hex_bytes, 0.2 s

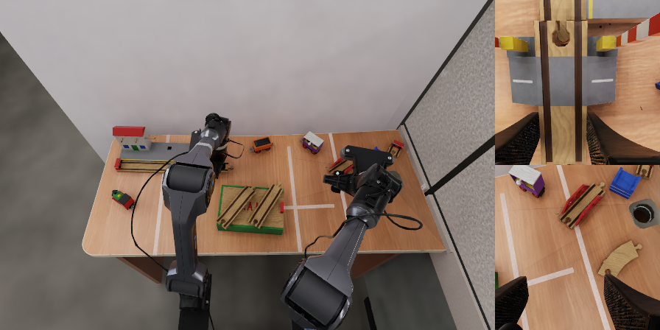R 280 722 361, 10 89 45, 98 0 -22, 67. L -101 884 515, -10 99 0, 4 0 100, 40. Camera 921, 0 86 50, 100 0 0

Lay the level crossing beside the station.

80080080080080080057F800800800800800800B9D
